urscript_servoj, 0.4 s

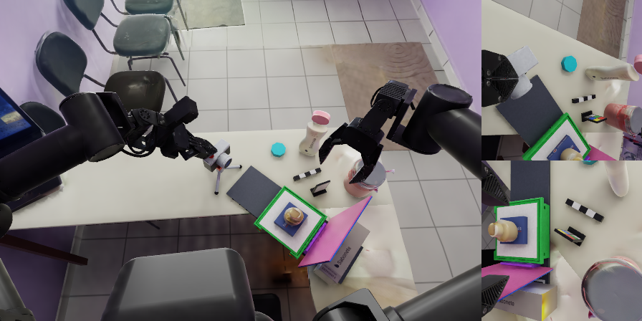R joints 44 -120 -31 -86 150 41 -78, 391 -340 212, -26 23 -94, -66 -75 0, 84. L joints -85 44 -78 -107 64 53 -27, 477 -2 190, 13 -63 -77, -98 -20 0, 0. Camera 81 -72 919, 45 -2 -89, -4 -100 0
servoj([0.7610, -2.0860, -0.5350, -1.5040, 2.6112, 0.7090, -1.3688]) # right
rq_move(48) # right
servoj([-1.4838, 0.7633, -1.3694, -1.8744, 1.1117, 0.9305, -0.4632]) # left
rq_move(255) # left

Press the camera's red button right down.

rq_move(47) # right
servoj([-1.4711, 0.7615, -1.3767, -1.8685, 1.1021, 0.9180, -0.4604]) # left
